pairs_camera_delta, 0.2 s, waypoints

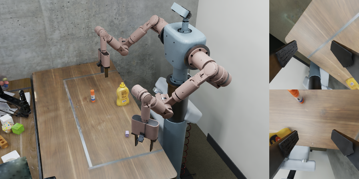R -235 -126 2227, -2 86 51, -43 -47 77, 82. L 51 314 1590, -2 84 54, -89 -26 37, 82. Camera 1334, 0 -83 -56

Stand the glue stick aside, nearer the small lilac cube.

R: position x=-10 y=+28 z=-5 rotation rx=-8.1 ry=-9.1 rz=-8.3
